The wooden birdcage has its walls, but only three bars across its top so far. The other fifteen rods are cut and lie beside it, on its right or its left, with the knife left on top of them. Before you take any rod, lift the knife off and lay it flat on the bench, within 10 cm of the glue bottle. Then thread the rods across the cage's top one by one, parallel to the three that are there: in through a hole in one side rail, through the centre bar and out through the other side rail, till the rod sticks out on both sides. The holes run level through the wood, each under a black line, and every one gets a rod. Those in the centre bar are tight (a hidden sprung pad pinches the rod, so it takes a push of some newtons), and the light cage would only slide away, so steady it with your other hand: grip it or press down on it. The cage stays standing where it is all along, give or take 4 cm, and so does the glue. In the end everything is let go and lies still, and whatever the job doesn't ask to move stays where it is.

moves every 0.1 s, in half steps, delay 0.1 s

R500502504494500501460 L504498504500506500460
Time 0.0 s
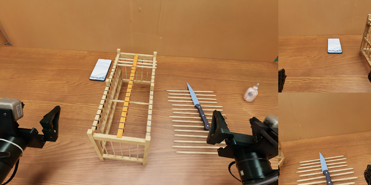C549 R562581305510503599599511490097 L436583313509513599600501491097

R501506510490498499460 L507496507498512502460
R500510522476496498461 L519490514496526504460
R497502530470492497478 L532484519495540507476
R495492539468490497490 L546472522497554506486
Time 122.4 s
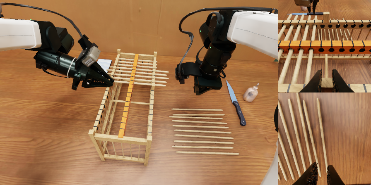C549 R556601342500600508510492599013 L482582334590542490489500401012

R591548490488486497500 L500512502
R591548490490486497500 L498512502
R591546490490488497500 L498512502
R590542492490488497500 L498512502
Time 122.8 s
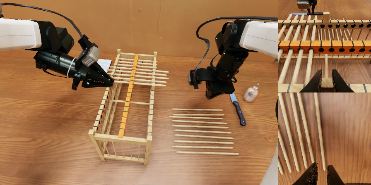C549 R569609343500600505507495600013 L482582334590542490489500401012

R565526490492490497500 L498512502
R552524497498490496500 L498512502
R544522502502492496500 L498512502
R540530496500492496500 L500512502
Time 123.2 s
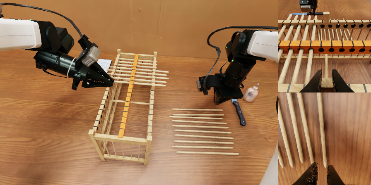C549 R576615344499600503505497600013 L482582334590542490489500401012

R537534487494494499500 L498512502
R536532479492496499500 L498512502
R532526477492496499500 L498512502
R526522478494496497500 L498514502
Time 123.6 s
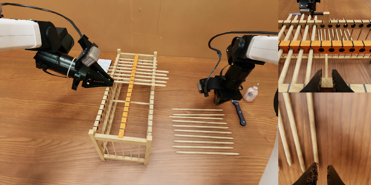C549 R578620345499600503503497600013 L482582334590542490489500401012

R520522478494496497500 L498514502
R520524476494496497500 L498512502
R520524474492498499500 L498512502
R520524474492498499500 L498512502
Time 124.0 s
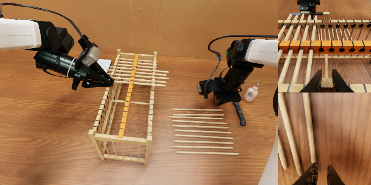C549 R578622345499600504503496600013 L482582334590542490489500401012

R520518476492498497500 L498512502
R520512474494498497500 L500512502
R520508476494498497500 L498512502
R520506476494498497500 L498512502
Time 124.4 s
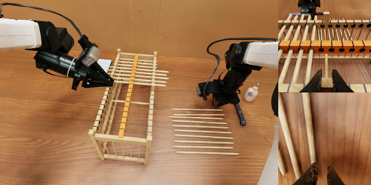C549 R578624345499600503503497600013 L482582334590542490489500401012

R520502478494498497500 L498512502
R520502478494498497500 L498512502
R518500480496498496500 L498512502
R515498487 L498512502
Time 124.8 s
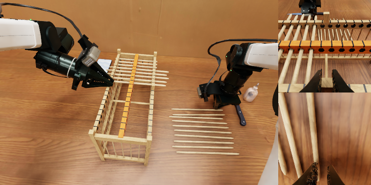C549 R580625343499600502503498600013 L482582334590542490489500401012

R509496493 L498512502
R506492499 L498512502
R504492500 L500512502
R502492502 L500512502
